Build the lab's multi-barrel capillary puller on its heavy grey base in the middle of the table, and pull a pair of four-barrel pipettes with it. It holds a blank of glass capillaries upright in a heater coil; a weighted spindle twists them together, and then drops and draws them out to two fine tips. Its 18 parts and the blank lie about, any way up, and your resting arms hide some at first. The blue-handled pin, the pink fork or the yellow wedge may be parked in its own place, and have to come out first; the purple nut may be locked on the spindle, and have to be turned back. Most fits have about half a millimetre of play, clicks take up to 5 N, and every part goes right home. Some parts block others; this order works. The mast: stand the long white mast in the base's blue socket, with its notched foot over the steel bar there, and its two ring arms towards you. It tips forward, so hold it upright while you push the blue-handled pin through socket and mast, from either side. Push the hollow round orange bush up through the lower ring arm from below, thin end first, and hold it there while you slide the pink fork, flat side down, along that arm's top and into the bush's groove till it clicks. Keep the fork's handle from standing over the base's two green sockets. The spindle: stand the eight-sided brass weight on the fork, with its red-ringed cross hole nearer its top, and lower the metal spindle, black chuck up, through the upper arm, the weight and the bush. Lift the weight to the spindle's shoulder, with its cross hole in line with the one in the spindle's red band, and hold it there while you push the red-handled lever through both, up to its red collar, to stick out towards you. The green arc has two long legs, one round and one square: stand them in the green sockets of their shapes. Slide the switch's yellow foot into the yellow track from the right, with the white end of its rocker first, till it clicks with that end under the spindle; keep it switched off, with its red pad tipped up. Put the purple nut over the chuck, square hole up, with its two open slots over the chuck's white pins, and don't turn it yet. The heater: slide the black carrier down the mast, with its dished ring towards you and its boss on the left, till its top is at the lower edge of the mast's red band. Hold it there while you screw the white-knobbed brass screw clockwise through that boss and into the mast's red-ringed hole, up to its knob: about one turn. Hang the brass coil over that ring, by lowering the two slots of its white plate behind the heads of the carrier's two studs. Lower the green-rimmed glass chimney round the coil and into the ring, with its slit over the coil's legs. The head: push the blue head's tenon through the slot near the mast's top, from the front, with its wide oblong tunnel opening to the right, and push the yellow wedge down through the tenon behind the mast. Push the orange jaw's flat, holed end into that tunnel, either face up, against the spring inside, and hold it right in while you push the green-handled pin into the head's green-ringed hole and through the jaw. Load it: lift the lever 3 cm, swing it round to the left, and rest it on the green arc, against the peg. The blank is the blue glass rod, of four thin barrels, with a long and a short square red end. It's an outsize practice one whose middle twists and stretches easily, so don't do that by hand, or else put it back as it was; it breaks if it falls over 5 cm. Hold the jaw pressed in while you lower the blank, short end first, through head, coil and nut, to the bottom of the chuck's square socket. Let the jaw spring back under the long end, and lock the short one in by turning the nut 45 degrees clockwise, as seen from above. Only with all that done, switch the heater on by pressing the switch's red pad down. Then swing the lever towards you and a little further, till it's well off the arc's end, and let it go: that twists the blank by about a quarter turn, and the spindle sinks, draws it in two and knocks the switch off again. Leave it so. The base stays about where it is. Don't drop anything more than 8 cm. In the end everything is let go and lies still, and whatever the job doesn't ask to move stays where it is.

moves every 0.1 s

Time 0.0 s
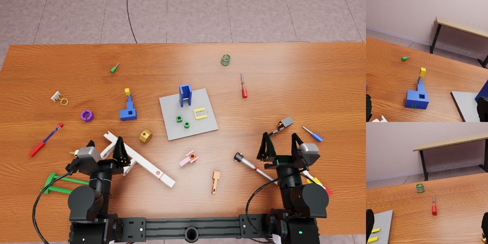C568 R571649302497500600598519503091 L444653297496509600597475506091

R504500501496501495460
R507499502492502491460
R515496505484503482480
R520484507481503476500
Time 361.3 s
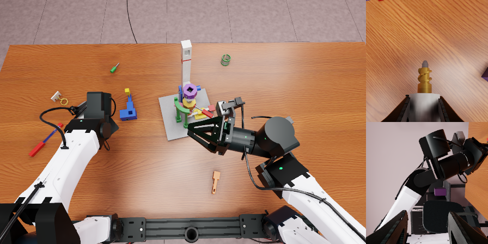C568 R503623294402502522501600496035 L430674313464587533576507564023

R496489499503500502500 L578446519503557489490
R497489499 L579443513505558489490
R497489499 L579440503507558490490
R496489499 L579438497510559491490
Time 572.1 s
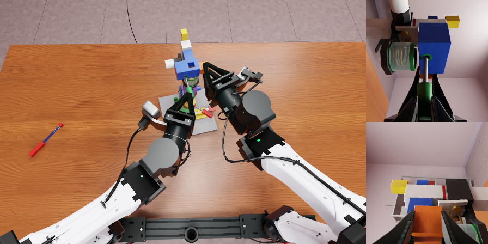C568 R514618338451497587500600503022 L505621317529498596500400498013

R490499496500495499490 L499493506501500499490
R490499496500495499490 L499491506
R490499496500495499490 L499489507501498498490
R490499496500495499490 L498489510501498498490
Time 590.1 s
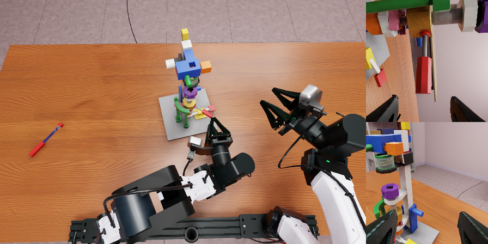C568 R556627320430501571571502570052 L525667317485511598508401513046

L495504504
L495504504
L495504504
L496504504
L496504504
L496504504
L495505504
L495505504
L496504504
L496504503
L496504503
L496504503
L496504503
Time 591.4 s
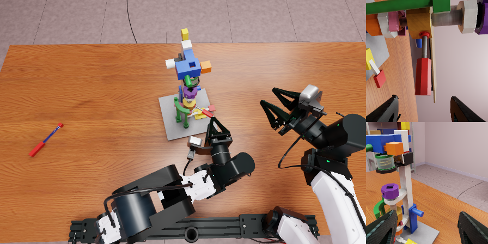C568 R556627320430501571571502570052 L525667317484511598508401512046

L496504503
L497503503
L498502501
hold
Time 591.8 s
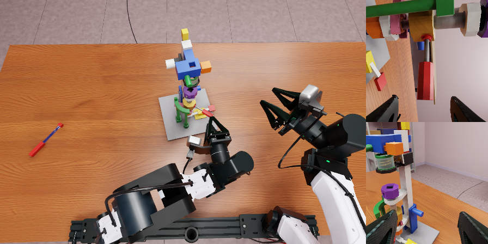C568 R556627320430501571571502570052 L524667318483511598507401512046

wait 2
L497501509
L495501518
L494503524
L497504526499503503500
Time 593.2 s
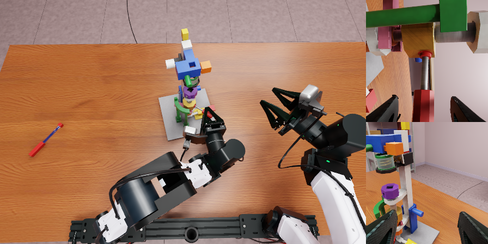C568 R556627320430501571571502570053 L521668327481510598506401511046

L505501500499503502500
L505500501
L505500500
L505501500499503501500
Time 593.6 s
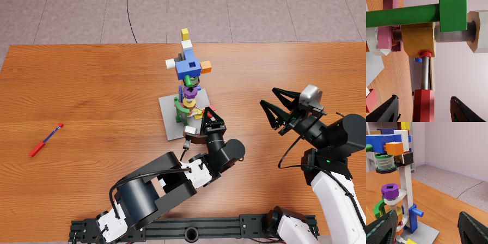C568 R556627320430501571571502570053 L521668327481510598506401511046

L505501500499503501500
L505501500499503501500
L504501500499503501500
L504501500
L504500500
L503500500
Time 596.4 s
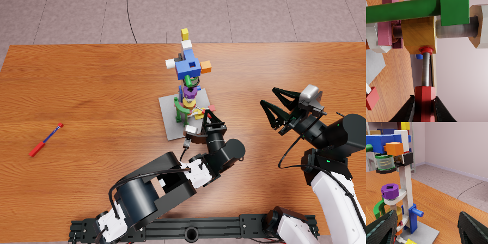C568 R556627320430501571571502570053 L522668327483511598509401513016

L490455498500504498490
L488449497499506498490
L488448496498509499490
L487452496498511501490
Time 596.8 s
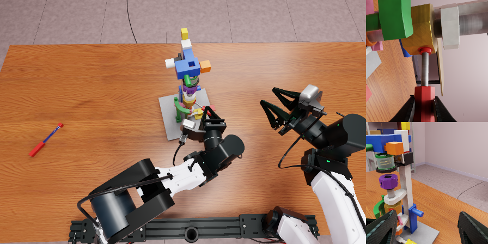C568 R556627320430501571571502570053 L521660326492518598514403519016

L487459495496513505490
L487464495495515508490
L486463496497517510490
L486463496498518511490
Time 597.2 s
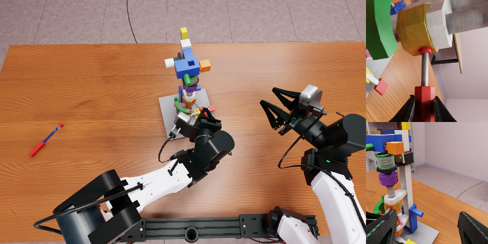C568 R556627320430501571571502570053 L518659323509532594532409528016

L485462497499520515490
L485462498500521517490
L484462499502524520490
L484462501503525522490
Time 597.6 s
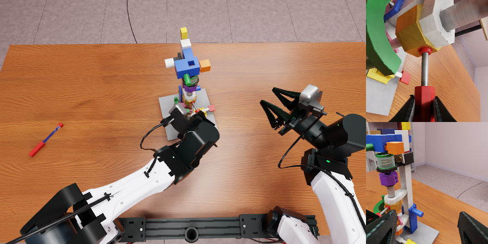C568 R556627320430501571571502570053 L514659320524549584559424528016

L483463502506528525490
L483463504508530527490
L483463507511531530490
L484463509513533532490
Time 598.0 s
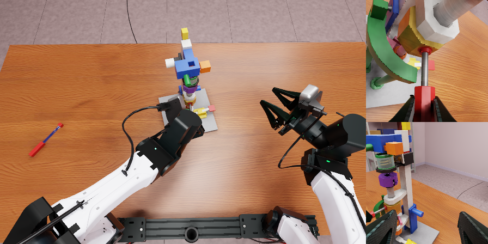C568 R556627320430501571571502570053 L508660318532564570586449507016

L483464511517535534490
L482464513520538535490
L483464515524540531490
L484465517525541527490
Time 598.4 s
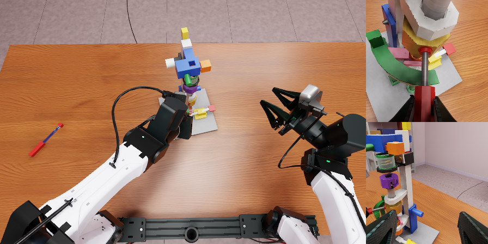C568 R556627320430501571571502570053 L501661320535572560593482468016

L486466517523542517490
L488467518519544509490
L492467518516544502490
L497467519515544498490
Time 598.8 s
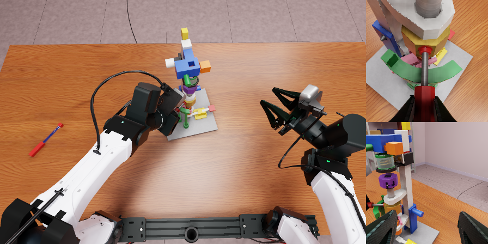C568 R556627320430501571571502570053 L494660324549573547573495431016

L501468517514541496490
L503468517514539494490
L506470515513535492490
L507473513513533491490
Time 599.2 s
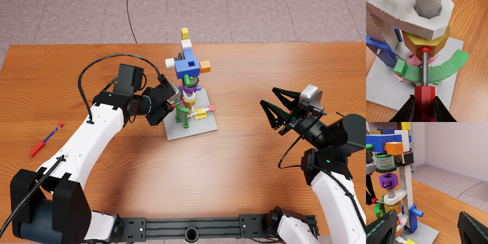C568 R556627320430501571571502570053 L491660328562574528546495411016

L508477511511528492490
L508481510510523492490
L506487507508517493490
L505492505505512494490
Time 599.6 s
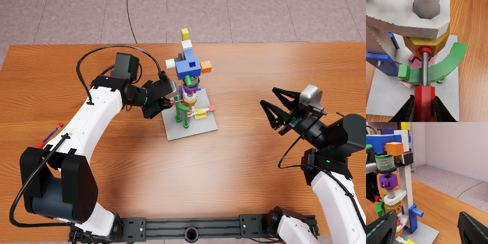C568 R556627320430501571571502570053 L491660331567572518528498404016

L504496503503508496490
L503499501501505497490
L504499500500503496490
L504499499499502496490
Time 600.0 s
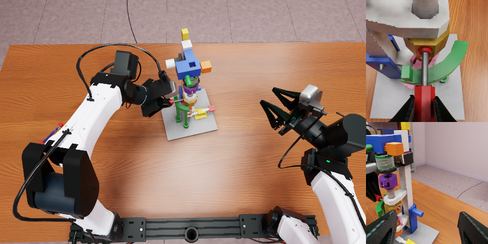C568 R556627320430501571571502570053 L490660332567572517523501403016

L504499499499501496490
L504499499499501496490
L504499499499501496490
L504499499499501496490
L504499499499501496490
L504499499499501496490
L504499498498501496490
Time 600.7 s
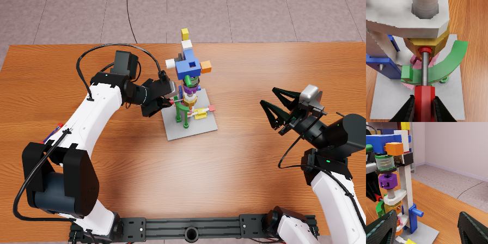C568 R556627320430501571571502570053 L490661332568572516523501403016

L504499498499501497490
L504499499
L504499499
L504499499
L503499499
L504499499
L504499499
L503499499
L503499498
L503499499
L503499499
L503499499
L503499499
L503499499
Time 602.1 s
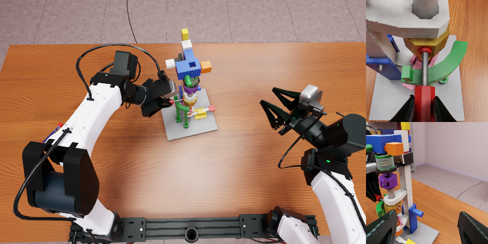C568 R556627320430501571571502570053 L490661332569571516523500403016

L503499499
L503499499
L501496501500503499490
L500493505501505499490
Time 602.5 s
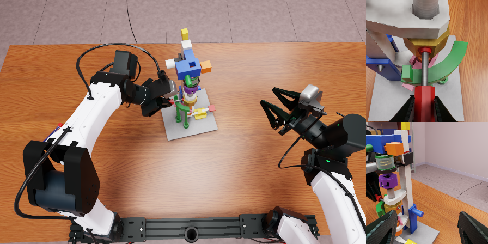C568 R556627320430501571571502570053 L491661333569571514522499402016

L499494507502507499490
L499494508504508499490
L499496507504509499490
L499497507503509500490
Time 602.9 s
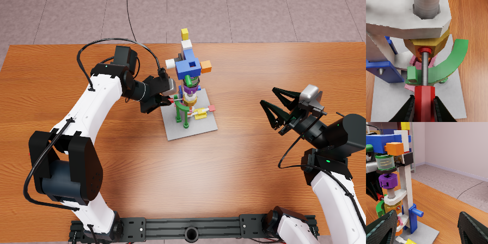C568 R556627320430501571571502570053 L490661334570571508514498401016

L499499504502506500490
L499501502502503501490
hold
hold
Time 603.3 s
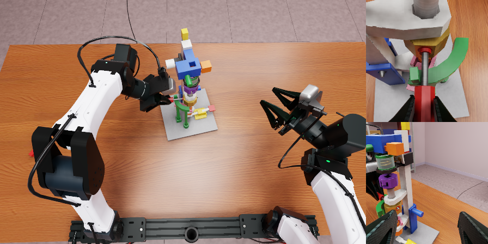C568 R556627320430501571571502570053 L490661335571570507510499401016

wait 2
L499501498500498501490
L499501497499496501490
L499501494499493501490
L499501492498490501490
L498501492497488501490
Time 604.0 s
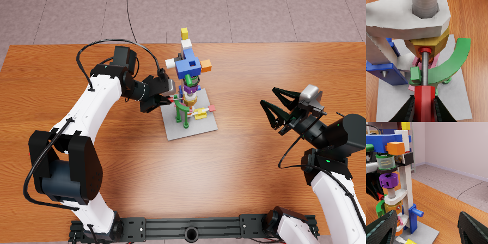C568 R556627320430501571571502570053 L490661334571569511513502401016

L498501492496489502490
L498501493496491502490
L497500495496493503490
L497500496497494503490
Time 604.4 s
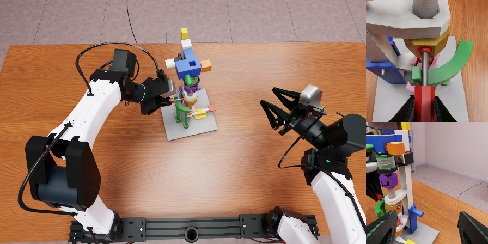C568 R556627320430501571571502570053 L490661334571569513518501402016

L497500496498495503490
L497500496498495503490
L497500496498495503490
L497500496498495503490
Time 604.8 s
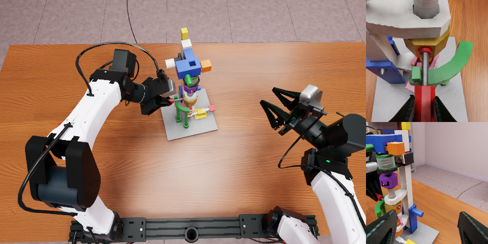C568 R556627320430501571571502570053 L491661334571569513519500402016

L497500497498496503490
L497500497498496503490
L497500497499496503490
L497500497499496503490
L497500497499496503490
L497500497499496503490
L497500497499496503490
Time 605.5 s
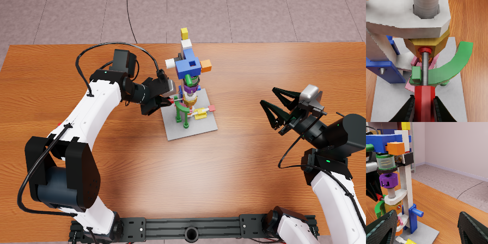C568 R556627320430501571571502570053 L491661333571569514520500402016

L497500497499496503490
L497501498499497502490
L497501498
L497501499
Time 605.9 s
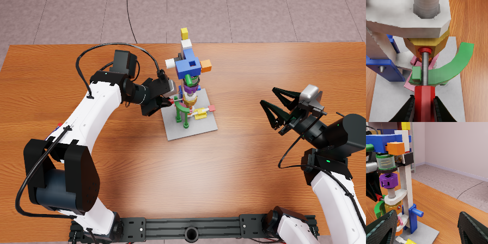C568 R556627320430501571571502570053 L491661333570570515522499402016

L497501499
L497501499
L497501499
L497501499
L497501499
L498501499
hold
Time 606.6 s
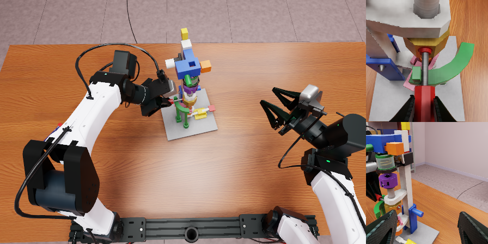C568 R556627320430501571571502570053 L490661333569570515522499403016

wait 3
L501498499500501500490
L504495499501502499490
L503495499501502499532
L503496499501502499532
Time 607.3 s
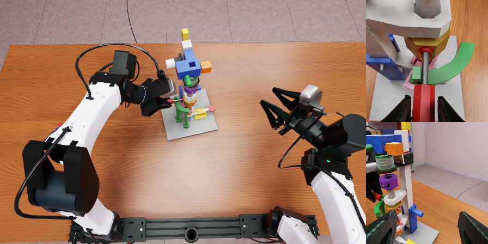C568 R556627320430501571571502570053 L490661333569571516523499403035

L503495499501502499523
L504495499
L504495499500502498500
L504494498500502497500
L497481498502502497500
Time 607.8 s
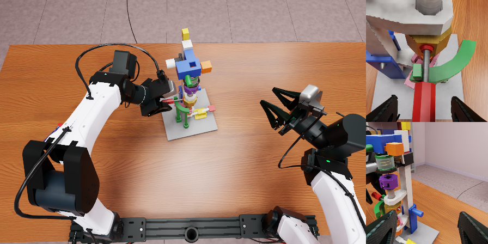C568 R556627320430501571571502570053 L490661332568571515523499403047

L489469498504502497500
L484465501504500497500
L479464508505497497500
L480475510501493498500
